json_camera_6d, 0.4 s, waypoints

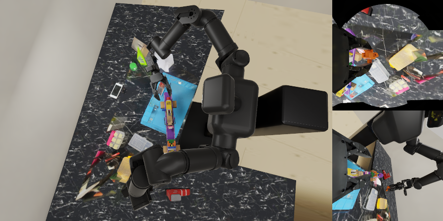R -14 -75 1009, 35 94 7, -92 32 24, 67. L -134 377 1056, -7 -10 99, -45 -89 -12, 53. Camera 1259, 0 -19 -98
{"right": {"position": [-0.014, -0.075, 1.009], "rotation": [-0.200, 0.147, -0.969, -0.916, 0.322, 0.238], "gripper": 0.067}, "left": {"position": [-0.134, 0.377, 1.056], "rotation": [-0.891, 0.454, -0.019, -0.448, -0.885, -0.123], "gripper": 0.053}}

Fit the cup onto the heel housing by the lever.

{"right": {"position": [-0.014, -0.075, 1.009], "rotation": [-0.200, 0.148, -0.969, -0.916, 0.322, 0.238], "gripper": 0.067}, "left": {"position": [-0.078, 0.225, 1.039], "rotation": [-0.896, 0.348, 0.274, -0.409, -0.889, -0.207], "gripper": 0.046}}
